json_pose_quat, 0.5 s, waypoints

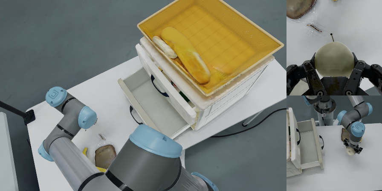R 422 440 103, 0 -1 -100, 21 98 -1, 72. Camera 149 0 1053, 39 16 -91, 6 -99 -15
{"arm": {"position": [0.422, 0.440, 0.103], "rotation": [0.002, -0.103, -0.995, 0.004], "gripper": 0.072}}

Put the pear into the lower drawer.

{"arm": {"position": [0.460, 0.221, 0.206], "rotation": [0.001, -0.341, -0.940, 0.004], "gripper": 0.031}}
